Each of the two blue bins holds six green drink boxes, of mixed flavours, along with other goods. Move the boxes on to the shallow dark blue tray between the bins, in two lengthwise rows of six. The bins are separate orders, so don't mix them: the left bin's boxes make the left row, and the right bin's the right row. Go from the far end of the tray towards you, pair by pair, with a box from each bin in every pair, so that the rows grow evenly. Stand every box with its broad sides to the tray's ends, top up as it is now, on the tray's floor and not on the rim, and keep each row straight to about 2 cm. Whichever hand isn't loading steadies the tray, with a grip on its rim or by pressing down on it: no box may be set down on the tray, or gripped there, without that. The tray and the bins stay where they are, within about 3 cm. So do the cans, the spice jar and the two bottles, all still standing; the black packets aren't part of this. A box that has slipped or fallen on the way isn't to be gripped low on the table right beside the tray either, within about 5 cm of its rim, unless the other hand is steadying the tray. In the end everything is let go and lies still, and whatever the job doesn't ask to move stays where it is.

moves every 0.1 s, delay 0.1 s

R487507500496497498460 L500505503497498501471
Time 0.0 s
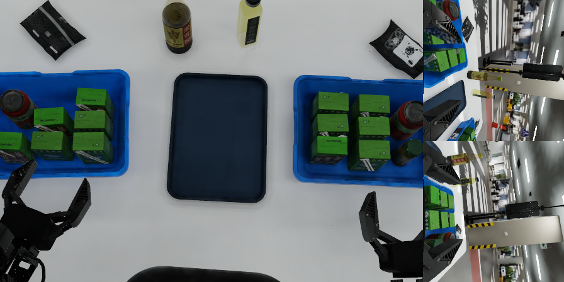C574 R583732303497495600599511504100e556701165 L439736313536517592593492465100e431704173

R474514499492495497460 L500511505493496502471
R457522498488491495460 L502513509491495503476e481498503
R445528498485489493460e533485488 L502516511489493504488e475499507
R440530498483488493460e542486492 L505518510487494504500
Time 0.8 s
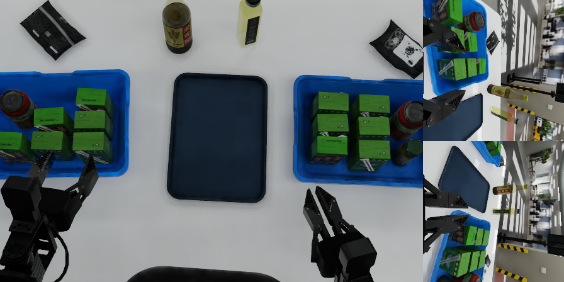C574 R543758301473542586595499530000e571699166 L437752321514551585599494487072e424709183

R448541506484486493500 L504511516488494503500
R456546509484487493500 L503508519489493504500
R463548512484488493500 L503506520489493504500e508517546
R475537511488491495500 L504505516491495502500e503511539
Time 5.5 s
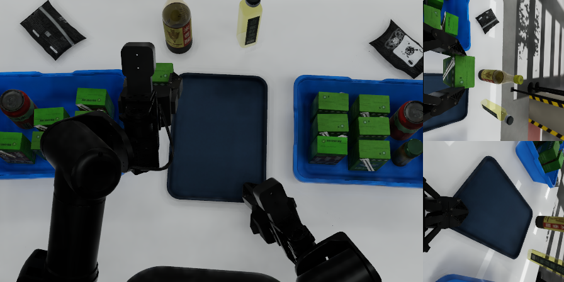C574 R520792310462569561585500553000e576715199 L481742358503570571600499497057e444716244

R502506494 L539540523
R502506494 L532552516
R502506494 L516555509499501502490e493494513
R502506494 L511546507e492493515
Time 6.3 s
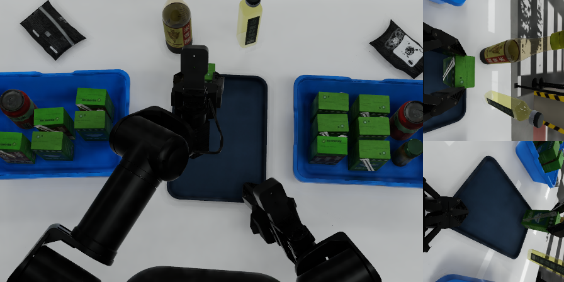C574 R520792310462569561585500553000e576715199 L496773368504571570600500495057e446711255

R502506494 L499503503e491496508
R502506494 L495498504
R502507494 L497498502
R502507494 L498498502
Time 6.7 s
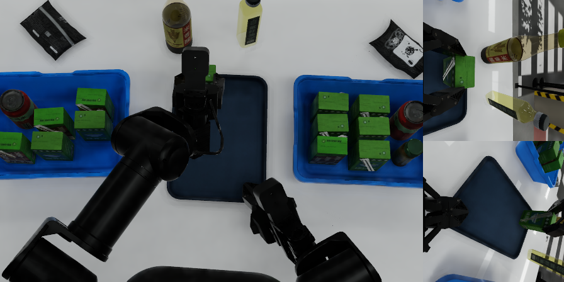C574 R520792310462569561585499553000e576715199 L496774368504571570600500495057e445710257

R502506494 L498498502
R502506494 L498498502
R502506494 L498498502
R502506494 L499498502
R502506494 L500498502
R502506494
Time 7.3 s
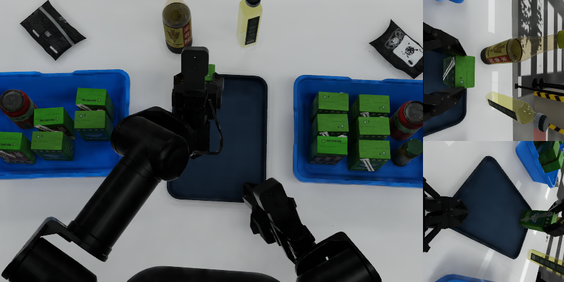C574 R520792310462569561585499553000e576715199 L496774368503571571600501495057e445710257

R502506494
R502506494
R502506494
R502506494 L500500500500500500515
R502506494 L500500500500500500515
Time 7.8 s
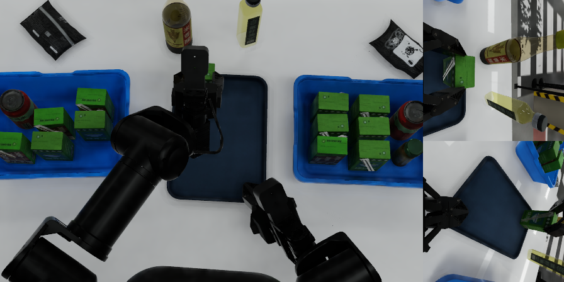C574 R520792310462569561585499553000e576715199 L496774369503570571600501495059e445710258

R502506494 L500500499500500500512
R502506494 L500501498499500500505e491496506
R502506494 L500493489e483499501
R502507494 L496484483
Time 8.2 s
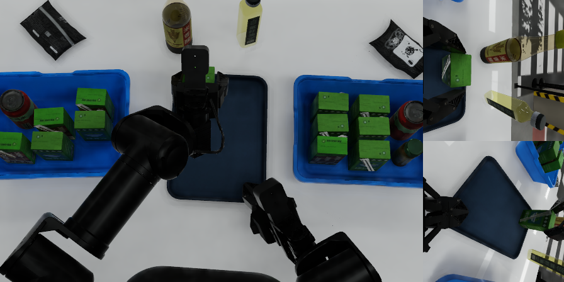C574 R520792310462569561585499553000e576715199 L495772368502571571600501496071e442710257

R502506494 L502483479
R502506494 L501485479
R502506494 L501492487
R502506494 L501499494e491499501
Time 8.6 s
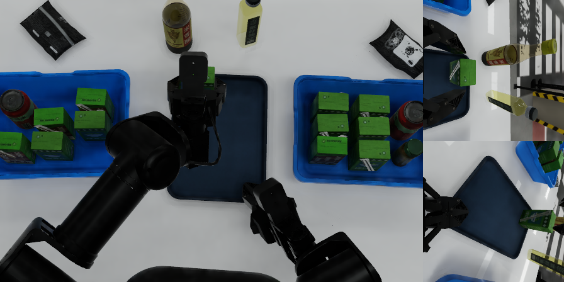C574 R520792310462569561585499553000e576715199 L495765362503570571600501495071e438712255

R502507494 L501503496e493498503
R502506494 L500502498
R502506494 L501503497
R502506494 L500503497
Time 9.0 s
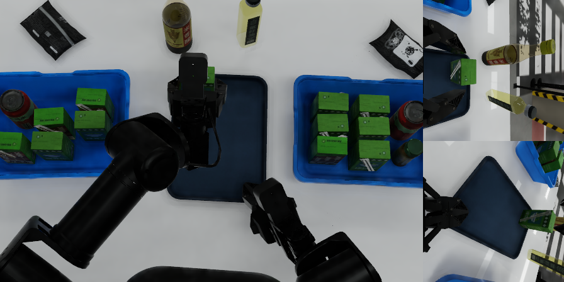C574 R520792310462569561585499553000e576715199 L496765361503570571600500495071e437711255

R502506494 L500502498
R502506494
R502506494
R502506494
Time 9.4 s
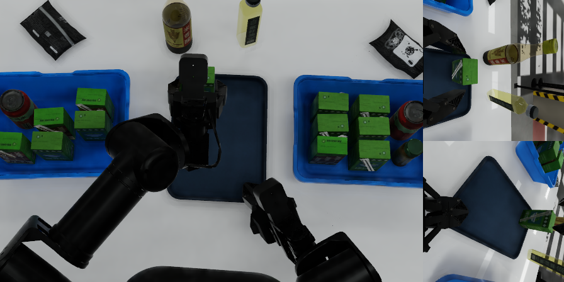C574 R520792310462569561585499553000e576715199 L496766361503571571600500495071e436711255

R502506494
R503494495498501499540 L500501491500503500460
R504481495498502499540 L499503483500506500460
R509459490500508501540 L499508469500510500460
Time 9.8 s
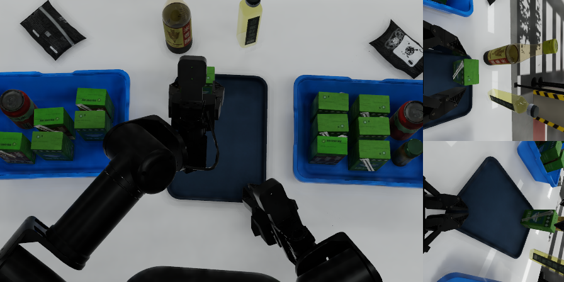C574 R521790308464572560586500552026e575714196 L495766358506571571600501491044e432712252

R516446484501513501540 L498511459500513500460
R519441484500514501533 L496517453500515500468
R522438491500515501522 L495520453500515500481
R533446507501517501510 L493522453499515500500
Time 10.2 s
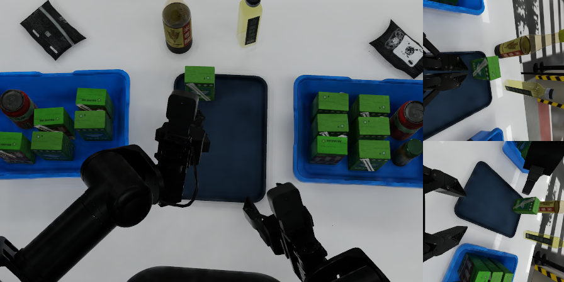C574 R529767303477572566594499533068e571713189 L493772341520570568596501471000e418712244

R543458518502519501500e479508509 L493522453499516500500
R551477532502518500500e487511523 L492522453500515500500
R554491540501516500500 L493522452500515500500
R553504541500515500500 L495521455499514500500
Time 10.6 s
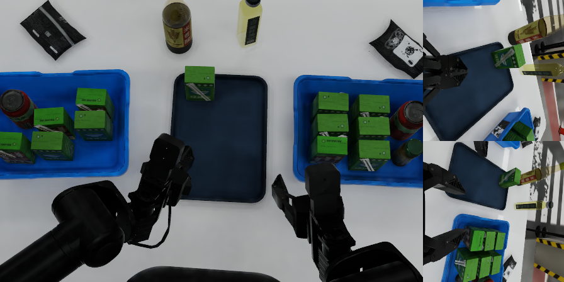C574 R548757314494571570600499509070e564716193 L490781322535570562587501451000e404708236

R549510539501514500500 L494519460499513500500
R536512528500511500500e504504523 L496513471499509500500
R524510518500508501500e509501516 L497510480499506500500e494497490
R513505509500504500500 L502503491500503499500e499500493
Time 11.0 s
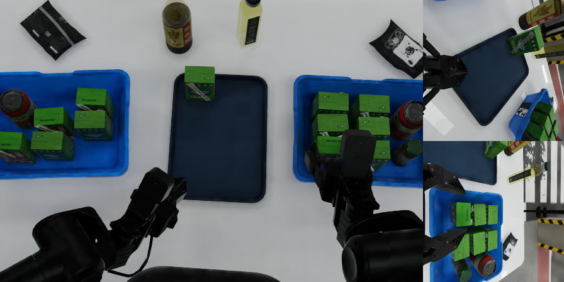C574 R563761326505571570600500493070e563718203 L488787310543571556579500439000e397705231

R504502502 L500501496
hold
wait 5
R498510504500499500500 L502507504
R496520508500498500500 L504513507
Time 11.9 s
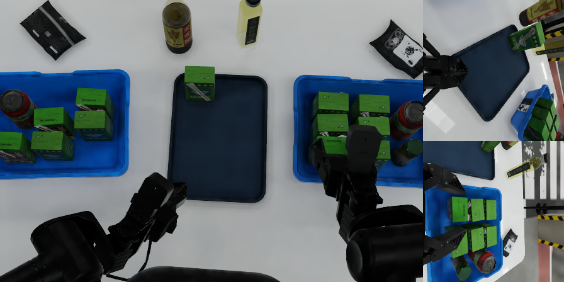C574 R564763327506571570600500492070e565718205 L488788310544570556579500439000e398705230

R497525504 L503514504
R499525501e517497496 L501511501
R498524499e518496496 L499510498
R498523497 L499509497
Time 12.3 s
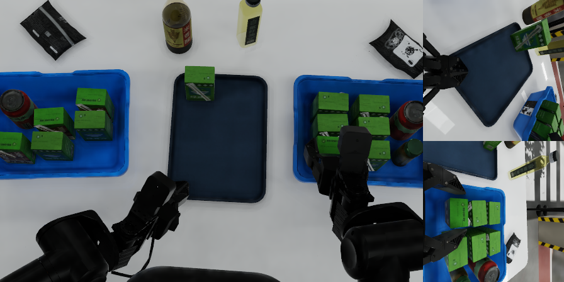C574 R563772329505571571600499493070e568718205 L488792311544570557579500439000e400707231

R496513498 L498508496
R499505498 L498508495
L498508494
L498507494
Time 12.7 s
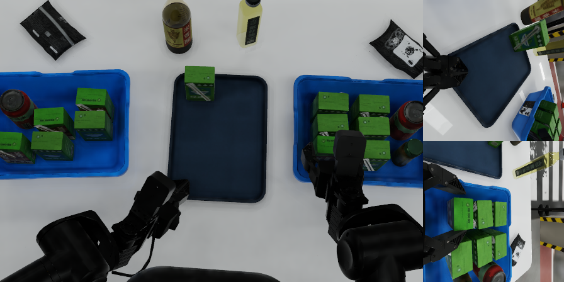C574 R562775329505571570600500494070e569717204 L489792312544569557579500439000e400707230

L498507494
L498508494
L498508494
L498507494
R500500500500500500474 L498507494
R500500500500500500474 L498508494
R499500500500500501480 L498508494
R499501499500500501489e512497500 L498507494
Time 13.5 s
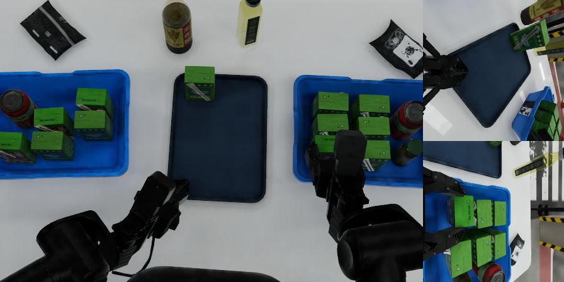C574 R563775329505571570600499493056e570717204 L489792312544569557579500439000e400707230

R499488498500500500490e514497501 L498507494
R499475498500499500491 L498508494
R500453502501500500491 L498508494
R504438504 L498507494
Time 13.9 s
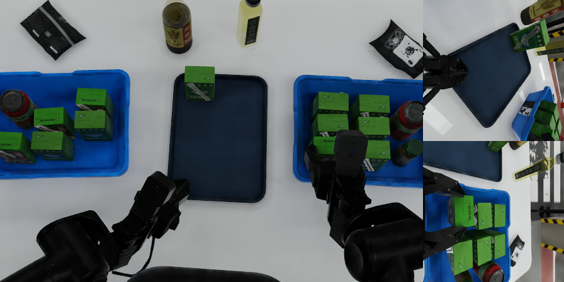C574 R562768326504573568600499494055e571717207 L489792312544569557579500439000e400707230

R499428509504501501490e492504526 L497507494
R498428511504501500490e488504538 L497508494
R482449526503500499490 L498508494
R465468542503500500490 L498507494
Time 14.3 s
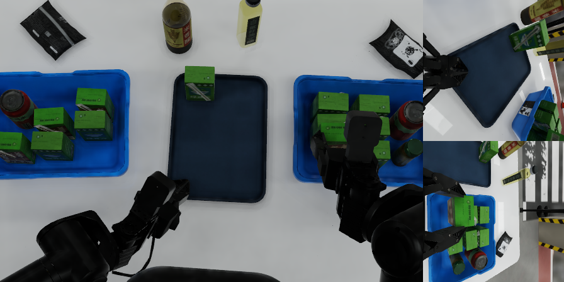C574 R559744330506572569600499493054e565718218 L489792312544569557579500439000e400707230

R452487545 L497507494
R451494545 L498508494
R450498544e491490538 L498508494
R450499544e495488539 L497507494
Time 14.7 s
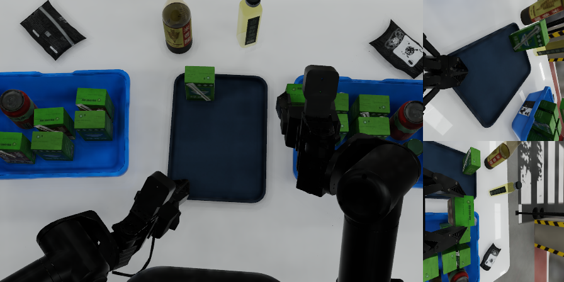C574 R539741348504571570600500494054e557716236 L489792312544569557579500439000e400707230

R456514540 L498507494
R458526536 L498508494
R467543523 L498508494
R477552515e510495511 L498507494
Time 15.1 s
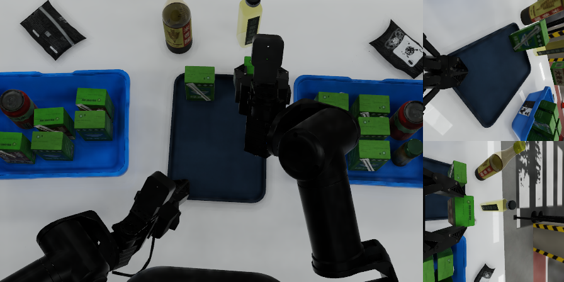C574 R522752362503570571600501495054e555712246 L489792312544569557579500439000e400707230

R490550509e514495510 L497507494
R498541508 L497508494
R501528510 L498508494
R502523509 L498507494
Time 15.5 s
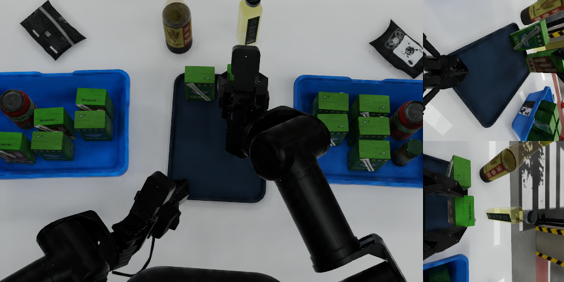C574 R518770365504571570600500495054e557711250 L489792312544569557579500439000e400707230

R503514507e509494511 L498507494
R503508503e513494509 L498508494
R507502504 L498508494
R506500502 L497507494
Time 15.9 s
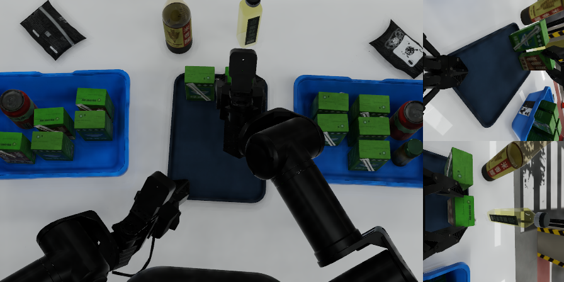C574 R517775367503571570600500496054e558709252 L489792312544569557579500439000e400707230

R506500501 L497507494
R506500501 L498508494
R506500501 L498508494
R506500501 L498507494
R505500501 L498507494
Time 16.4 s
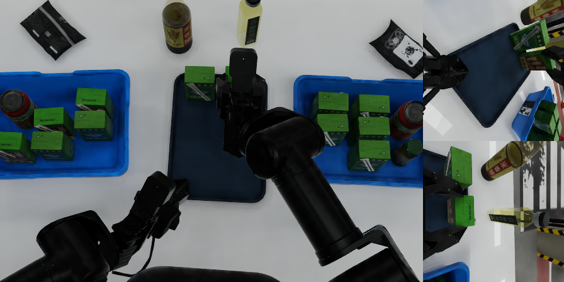C574 R518775367503571570600500495054e558709253 L489792312544569557579500439000e400707230

R503500500 L497508494
L498508494
L498507494
L497507494
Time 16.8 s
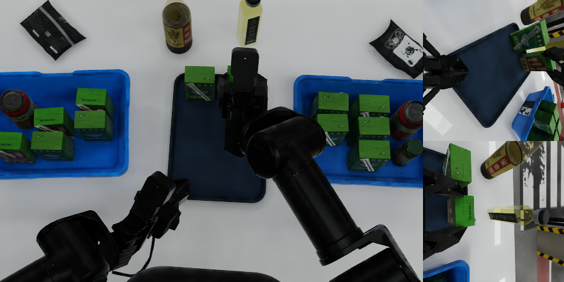C574 R518775367504571570600500494055e559709253 L489792312544569557579500439000e400707230

L498508494
R500500500500499500517 L498508494
R500500500500499500517 L497507494
R499499500500500500513 L498507494
R498499500500500500506 L498508494
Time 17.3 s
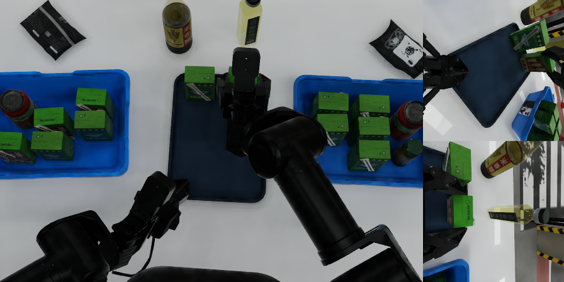C574 R519775367505571570600499494069e560709253 L489792312544569557579500439000e400707230

R497491490e516499499 L498508494
R498482482e523501493 L497507494
R506471472 L497507494
R510465460 L498508494
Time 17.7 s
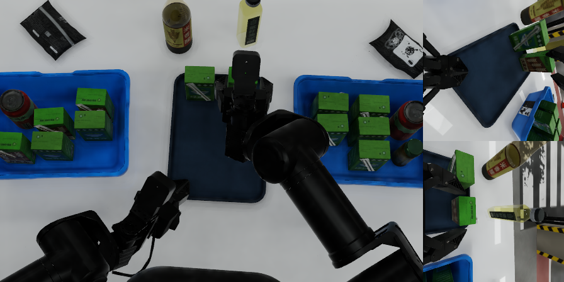C574 R519767360505571570600499494070e567709249 L489792312544569557579500439000e400707230

R533476463 L498508494
R550487471 L497507494
R561495474500500500500 L497507494
R558495474 L498508494
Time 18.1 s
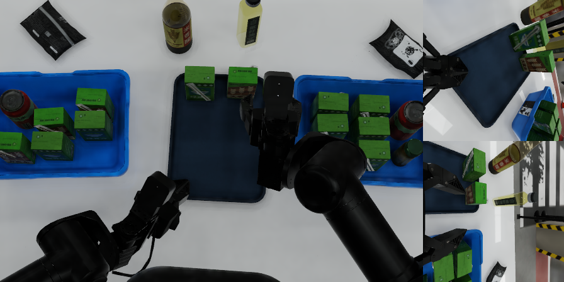C574 R537760347503571570600500495070e584709236 L489792312544569557579500439000e400707230

R560495473 L498508494
R560494473500499499500 L497507494
R560495474 L497507494
R560496474 L498508494
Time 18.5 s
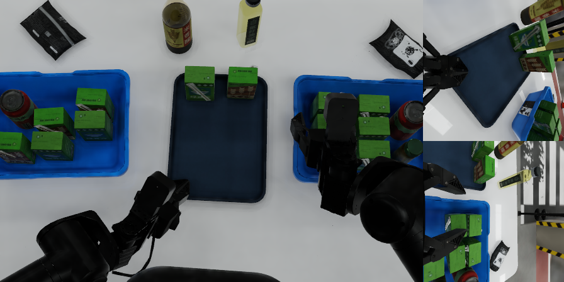C574 R561758337502571571600500497070e602700223 L489792312544569557579500439000e400707230

R557503474 L498508494
R556509474 L498507494
R542512479e515480474 L497507494
R529512486e506489482 L497508494
